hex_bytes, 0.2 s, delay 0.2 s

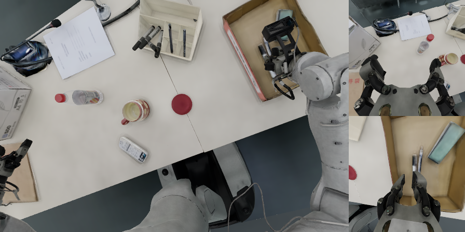R 175 675 119, -29 89 35, 91 13 40, 19. L -637 452 -153, -12 59 80, 99 2 14, 120. Camera 771, -21 97 -12, 98 21 0

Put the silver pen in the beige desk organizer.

7EF85B8B281474281BDEE800800800800800800000
